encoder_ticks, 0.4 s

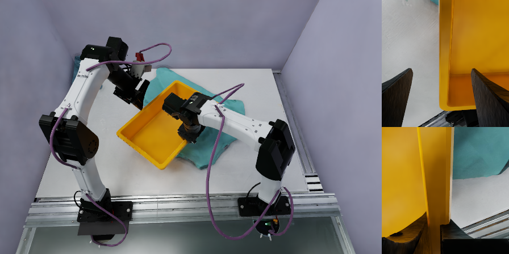R joints 51 106 95 -72 14 92, 237 -15 137, 25 -7 -97, -64 -76 -11, 5. L joints -13 112 118 -82 17 21, 366 188 210, 16 -33 -93, -60 -78 18, 65. Camera -121 -5 853, 50 -3 -86, -3 -100 1
2630,3259,3127,1226,2204,3091,5,1905,3319,3387,1116,2239,2293,65

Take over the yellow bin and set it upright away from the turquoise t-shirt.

2643,3251,3126,1254,2220,3100,0,1899,3320,3398,1104,2237,2303,64
